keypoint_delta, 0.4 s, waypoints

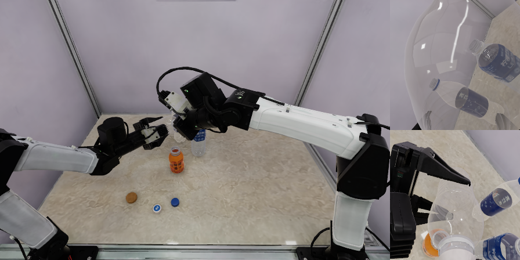R -52 365 466, -54 59 60, 55 -29 78, 29. L -122 438 538, 71 8 70, 36 82 -45, 59. Camera 652, 0 65 76, 100 1 0

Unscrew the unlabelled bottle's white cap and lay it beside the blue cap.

R516484485507497511496502494 L500499501498489504505506494
